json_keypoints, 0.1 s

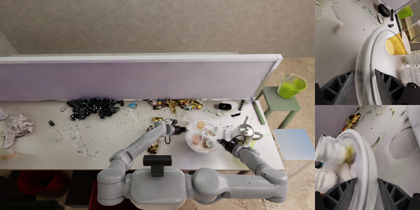R 372 -419 103, 65 43 -62, -23 -67 -71, 33. L 450 -195 103, 25 -74 -63, -22 -67 70, 31. Camera -171 -14 1333, 57 2 -82, 1 -100 -2
{"right": {"points": [294.2, -470.5, 177.6, 378.3, -401.0, 121.2, 366.1, -436.2, 84.1]}, "left": {"points": [419.4, -106.8, 178.3, 444.1, -212.6, 121.3, 455.5, -178.1, 85.3]}}

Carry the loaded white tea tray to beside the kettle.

{"right": {"points": [291.4, -477.0, 167.4, 372.2, -418.7, 99.7, 367.4, -432.3, 85.3]}, "left": {"points": [419.6, -121.3, 168.1, 444.6, -217.2, 99.8, 449.2, -203.9, 85.6]}}
